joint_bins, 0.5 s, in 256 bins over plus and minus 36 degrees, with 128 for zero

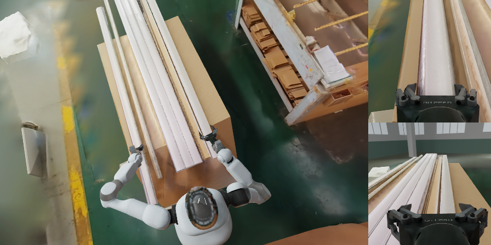R joints -75 55 20 126 39 -35 18, 535 -209 243, 94 17 -31, 18 -98 0, 102. L joints -13 -33 92 -83 -115 6 -26, 627 371 24, 63 4 -77, 6 -100 0, 78. Camera -1 15 1750, 38 -5 -92, -28 -96 -6

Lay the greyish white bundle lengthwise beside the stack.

128 128 128 128 128 128 128 255 144 79 106 221 126 161 162 91
